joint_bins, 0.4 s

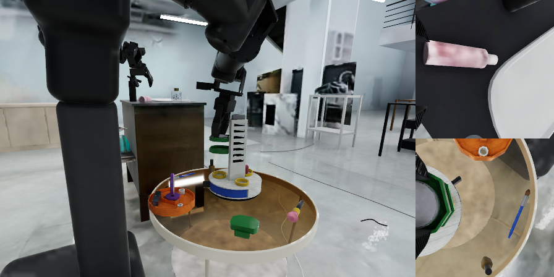R joints -61 -25 83 -94 14 29 77, 401 3 221, -12 16 -98, 79 61 1, 57. L joints 62 47 73 -124 124 36 71, 248 650 416, 33 55 -77, 85 -52 0, 72. Camera -2 -698 377, 44 87 -21, 89 -45 1

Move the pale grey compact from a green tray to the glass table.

123 122 125 114 125 132 137 115 137 165 134 190 154 155 121 192
